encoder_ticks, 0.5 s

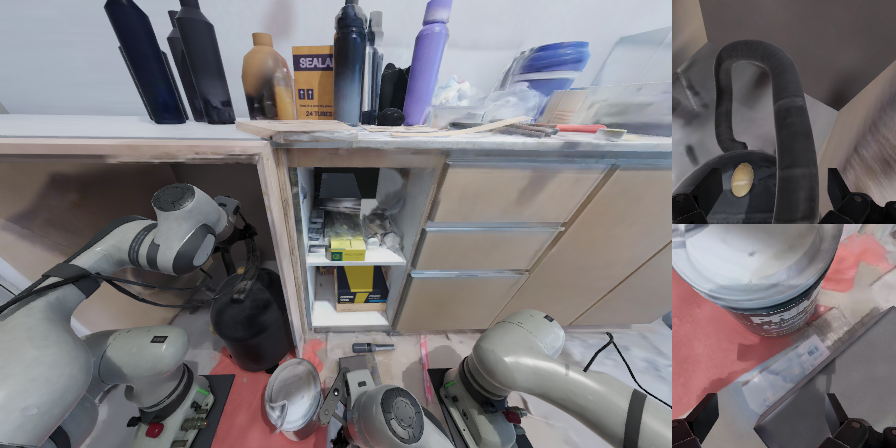R joints 24 -79 96 -150 91 120 -2, -75 -38 179, 17 26 -95, 82 -57 0, 88. L joints 4 -75 -33 -158 -21 121 -41, 319 319 518, 60 8 -79, 42 -88 23, 88. Camera -223 -4 949, 84 -3 -54, -3 -100 2
2320,1151,3146,340,3085,3417,2020,88,2096,1189,1668,250,1805,3430,1576,88

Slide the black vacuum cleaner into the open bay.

2311,1141,3194,363,3125,3453,2027,88,2104,1202,1637,271,1795,3425,1542,88
